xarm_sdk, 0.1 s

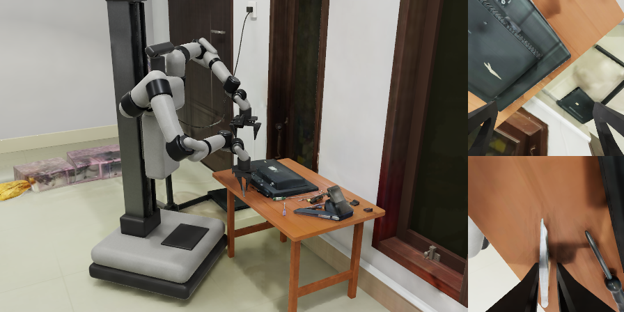R 340 52 17, 1 1 -100, 93 38 1, 15. L 270 270 173, 0 3 -100, -100 -3 0, 89. Camera 922 -1651 816, -32 88 -34, 94 35 0
right.set_servo_cartesian([339.9, 52.1, 16.9, 179.3, -0.1, 112.3])
right.set_gripper_position(146)
left.set_servo_cartesian([269.9, 269.5, 172.8, -180.0, 1.7, -88.1])
left.set_gripper_position(841)

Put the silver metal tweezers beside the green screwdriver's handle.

right.set_servo_cartesian([335.8, 51.7, 13.0, 180.0, 0.1, 112.9])
right.set_gripper_position(25)
left.set_servo_cartesian([270.0, 269.4, 172.9, -180.0, 1.7, -88.1])
